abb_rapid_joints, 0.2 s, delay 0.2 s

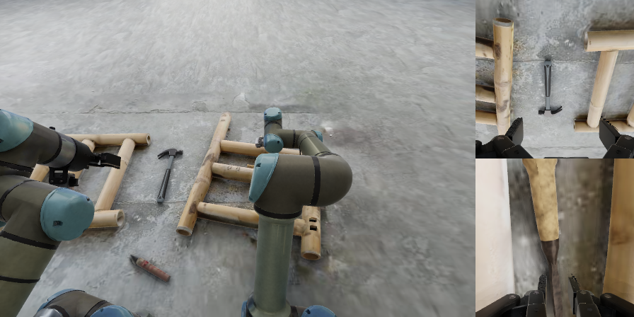R joints 84 -53 82 -118 -98 97, 696 -249 50, -3 -14 -99, 98 -20 0, 26. L joints 73 -126 111 -104 -82 -15, 381 338 421, 49 1 -87, -2 100 1, 88. Camera -55 -69 935, 67 1 -75, 0 -100 -1
T_ROB_R: MoveAbsJ [83.9,-53.5,82.2,-117.9,-98.4,96.6], vmax, fine, tool0;
T_ROB_R: g_MoveTo 26.3;
T_ROB_L: MoveAbsJ [73.2,-125.6,111.0,-104.2,-81.8,-14.8], vmax, fine, tool0;
T_ROB_L: g_MoveTo 87.6;

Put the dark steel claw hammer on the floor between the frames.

T_ROB_R: MoveAbsJ [83.9,-55.2,80.3,-114.4,-98.3,96.6], vmax, fine, tool0;
T_ROB_R: g_MoveTo 80.2;
